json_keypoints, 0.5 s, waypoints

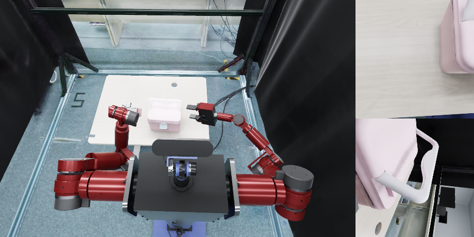R 482 -49 221, 33 91 -26, 10 24 97, 77. L 456 290 252, 55 -4 -83, -6 -100 0, 77. Camera -166 5 1209, 52 2 -85, 3 -100 0
{"right": {"points": [443.0, -158.4, 252.3, 477.3, -61.0, 174.4, 486.8, -37.7, 267.7]}, "left": {"points": [389.1, 294.6, 351.9, 452.5, 241.8, 252.1, 458.6, 338.5, 251.9]}}

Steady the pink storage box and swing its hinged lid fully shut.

{"done": true}
